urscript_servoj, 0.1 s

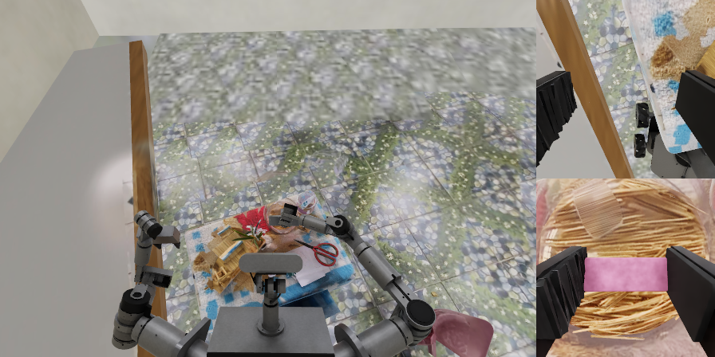R joints 34 92 -30 -29 75 52 74, 570 -55 48, 49 0 -87, 0 -100 0, 53. L joints 1 61 -89 -112 -38 147 -42, 362 449 215, 4 -1 -100, 3 -100 1, 72. Camera -89 -5 1411, 56 2 -83, 1 -100 -1
servoj([0.5900, 1.6035, -0.5286, -0.5117, 1.3118, 0.9102, 1.2963]) # right
rq_move(68) # right
servoj([0.0220, 1.0609, -1.5607, -1.9592, -0.6642, 2.5665, -0.7338]) # left
rq_move(1) # left

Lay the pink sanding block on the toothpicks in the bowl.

servoj([0.5872, 1.6068, -0.5288, -0.5045, 1.3123, 0.9101, 1.2928]) # right
rq_move(13) # right
